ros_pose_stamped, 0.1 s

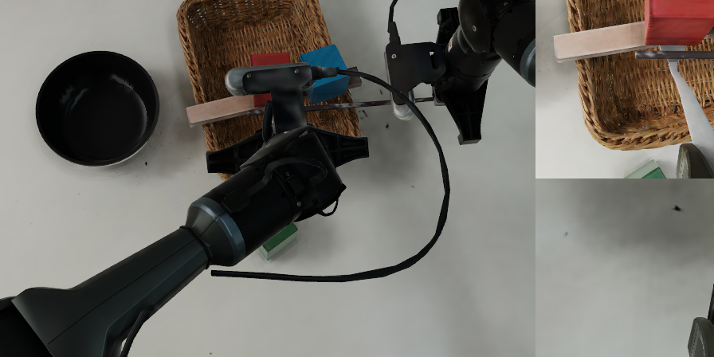R 398 -261 106, 9 -1 -100, 99 -6 9, 4. L 332 -43 177, 47 -3 -88, -6 -100 0, 16. Camera 38 20 913, 33 -5 -94, -15 -99 0
right_pose: {position: {x: 0.3982, y: -0.2607, z: 0.1064}, orientation: {x: 0.729, y: 0.683, z: 0.030, w: 0.035}}
right_gripper: {position: 0.0039}
left_pose: {position: {x: 0.3316, y: -0.0430, z: 0.1767}, orientation: {x: 0.970, y: -0.029, z: 0.241, w: 0.010}}
left_gripper: {position: 0.0160}

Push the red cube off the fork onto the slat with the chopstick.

right_pose: {position: {x: 0.4001, y: -0.2607, z: 0.1075}, orientation: {x: 0.732, y: 0.680, z: 0.032, w: 0.036}}
right_gripper: {position: 0.0000}
left_pose: {position: {x: 0.3315, y: -0.0429, z: 0.1763}, orientation: {x: 0.970, y: -0.029, z: 0.239, w: 0.010}}
left_gripper: {position: 0.0000}
